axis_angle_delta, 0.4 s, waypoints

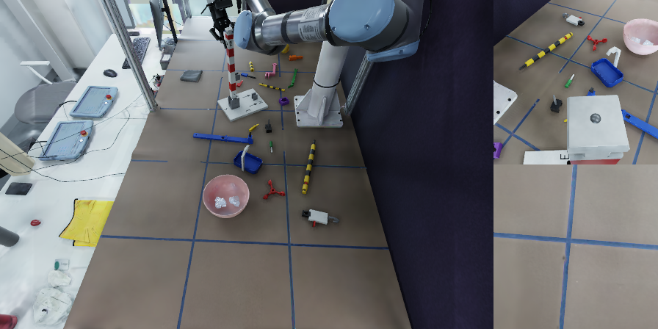R 500 -848 199, 2 4 -100, 8 -100 -4, 87. L 500 -35 387, -30 54 -79, 87 50 0, 29. Camera 360 1117 1016, 3 -58 -82, -100 -4 -2

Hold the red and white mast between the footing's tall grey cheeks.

left position: -0.2 0.0 -0.9; rotation: 0.66 0.75 0.02 0.2; gripper: 0.0
